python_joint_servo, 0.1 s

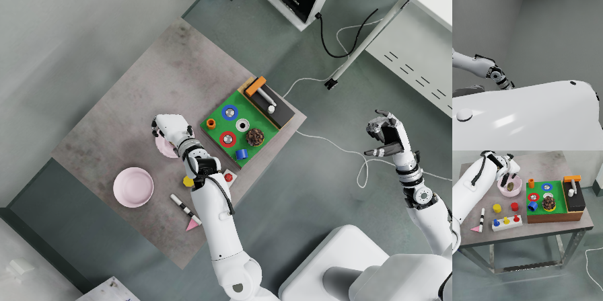R joints 27 7 -18 -129 -2 -19 2, 317 -261 170, 58 59 57, 57 -79 23, 95, tips -40 94 192, -37 203 200, -50 121 152, -70 125 143, -91 131 136. L joints -88 6 -67 -35 -53 -10 -37, 692 129 55, 13 23 -97, 86 -50 0, 61, tips 20 82 202, 21 176 214, 33 118 159, 55 122 155, 77 127 151. Camera 441 145 1001, 12 -11 -99, -69 -73 0
right.servo_j([0.473, 0.124, -0.309, -2.254, -0.033, -0.326, 0.033])
right.gripper.move(0.095)
right.move_thumb(-0.040, 0.094, 0.192)
right.move_index(-0.037, 0.203, 0.200)
right.move_middle(-0.050, 0.121, 0.152)
right.move_ring(-0.070, 0.125, 0.143)
right.move_little(-0.091, 0.131, 0.136)
left.servo_j([-1.533, 0.111, -1.167, -0.608, -0.931, -0.167, -0.647])
left.gripper.move(0.061)
left.move_thumb(0.020, 0.082, 0.202)
left.move_index(0.021, 0.176, 0.214)
left.move_middle(0.033, 0.118, 0.159)
left.move_ring(0.055, 0.122, 0.155)
left.move_little(0.077, 0.127, 0.151)

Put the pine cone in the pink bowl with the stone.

left.servo_j([-1.568, 0.152, -1.117, -0.710, -0.866, -0.185, -0.759])
left.gripper.move(0.068)
